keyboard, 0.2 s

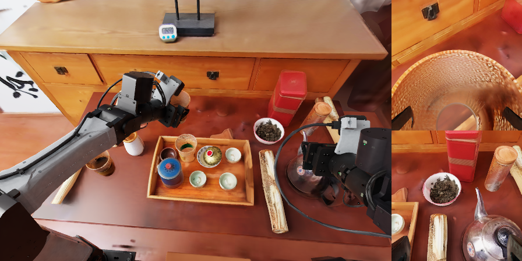R 298 447 249, 5 59 81, 100 0 -7, 79. L -73 487 427, 50 57 65, 77 4 -63, 72. Camera 698, -2 83 56, 100 3 0

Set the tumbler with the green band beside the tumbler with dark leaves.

L> a13 r2 s12 x4
